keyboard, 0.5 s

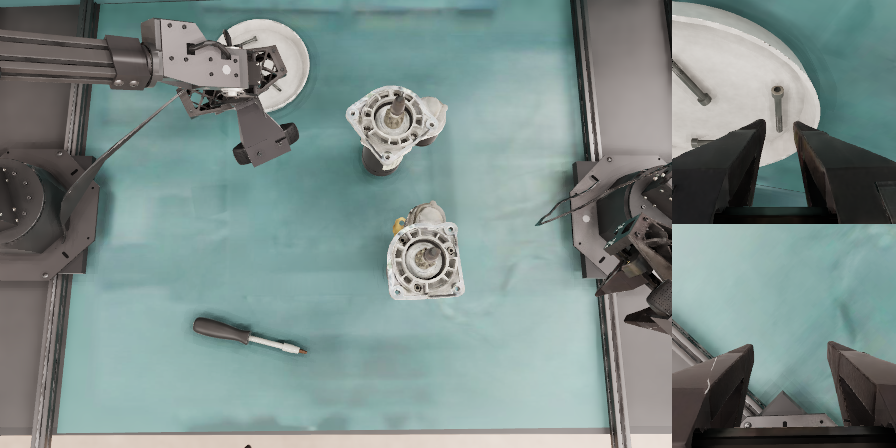R 340 598 22, -30 91 -29, -70 -1 71, 39. L -148 745 364, -18 92 34, -89 -1 -46, 14. Camera 799, 2 98 19, 100 -2 0

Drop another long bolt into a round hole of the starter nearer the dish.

L> a2 f20 w8 k1 x1
